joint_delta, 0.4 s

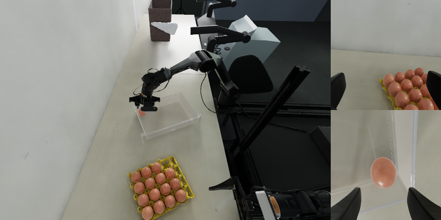R joints 19 128 -103 -17 59 -78, 483 -199 88, 26 -20 -94, 94 25 21, 54. L joints 6 1 1 -1 10 -2, 185 309 224, 99 8 -12, 9 -99 5, 98. Camera 330 399 736, 3 -66 -75, -100 -5 0

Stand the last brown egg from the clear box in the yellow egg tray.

R479509525531451434495
